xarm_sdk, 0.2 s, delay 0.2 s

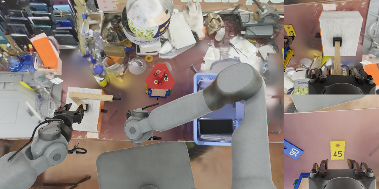R 398 -14 38, 34 -6 -94, 21 98 1, 53. L 428 214 230, 55 -15 -82, 26 97 0, 40. Camera 177 11 1228, 24 -4 -97, -18 -98 0
right.set_servo_cartesian([397.5, -13.6, 38.0, 179.2, 20.4, 167.5])
right.set_gripper_position(501)
left.set_servo_cartesian([428.5, 214.2, 230.2, 179.8, 34.7, 164.9])
left.set_gripper_position(380)

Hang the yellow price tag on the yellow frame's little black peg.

right.set_servo_cartesian([394.5, -11.3, 21.0, 179.8, 20.1, 167.8])
right.set_gripper_position(509)
left.set_servo_cartesian([421.9, 215.4, 243.9, 179.7, 35.2, 164.8])
left.set_gripper_position(378)
